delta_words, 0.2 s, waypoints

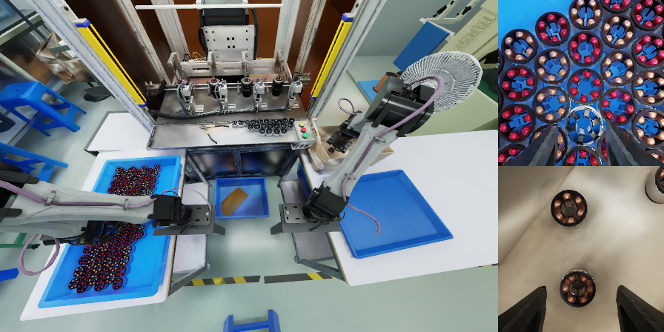R 493 634 470, 31 91 29, 69 0 -72, 53. L -566 639 67, -49 85 20, 39 1 92, 35. Camera 565, 1 88 47, 100 -1 0

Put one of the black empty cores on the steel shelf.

R left 3 down 2 near 1 ccw 1 close 1 L left 2 down 1 away 6 tipaway 1 cw 2 tipleft 1 close 1
